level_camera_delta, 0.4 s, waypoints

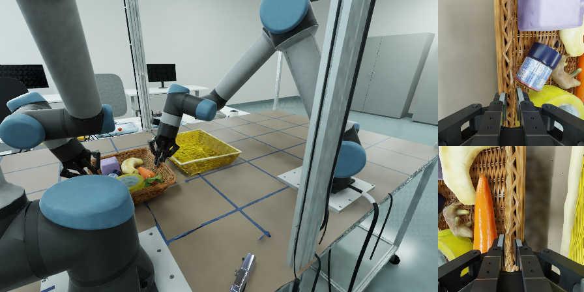R -235 370 741, -30 93 -21, 76 37 54, 11. L -420 368 611, 30 93 21, 76 -37 54, 10. Camera 440, 0 38 93, 100 0 0

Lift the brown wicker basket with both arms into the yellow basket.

R502486502501500499490 L502486502499501500490
